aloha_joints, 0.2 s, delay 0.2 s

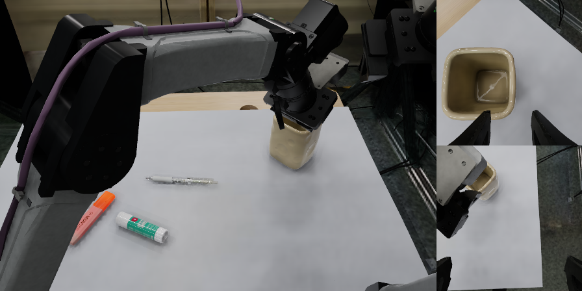R joints -14 73 89 -79 -5 -11, 268 -279 310, 46 -1 -89, -3 -100 0, 90. L joints -51 127 112 -40 -3 -4, 371 -204 153, 41 -40 -82, -71 -71 -1, 31. Camera -126 -25 578, 71 -3 -70, -4 -100 0
[-0.883, 2.219, 1.957, -0.700, -0.061, -0.074, 0.34, -0.241, 1.278, 1.557, -1.381, -0.094, -0.189, 1.00]

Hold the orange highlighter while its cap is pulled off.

[-0.838, 1.974, 1.602, -0.549, -0.061, -0.078, 0.41, -0.241, 1.278, 1.557, -1.381, -0.094, -0.189, 1.00]
